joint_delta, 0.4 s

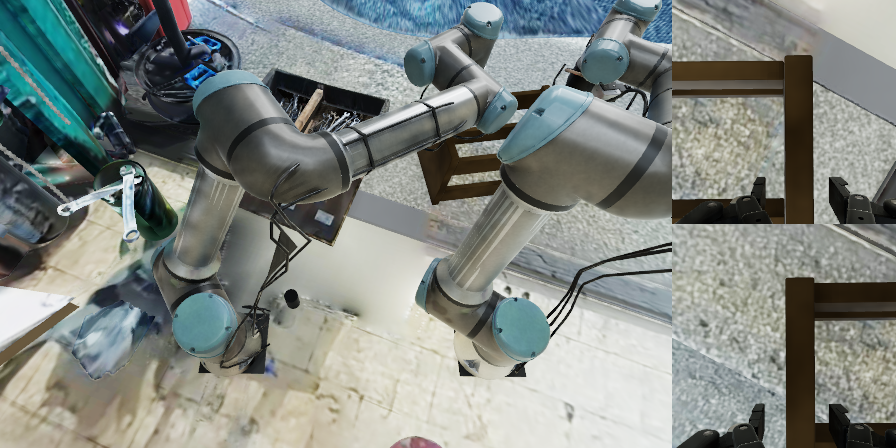R joints 56 -76 93 -106 -90 -42, 550 -527 207, 0 -1 -100, -14 99 -1, 55. L joints 33 -57 65 -98 -90 -65, 504 -219 208, 0 0 -100, -14 99 0, 55. Camera -169 49 977, 46 1 -89, 1 -100 0

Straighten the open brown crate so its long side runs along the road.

R500502508492500500499 L499502509491500499499
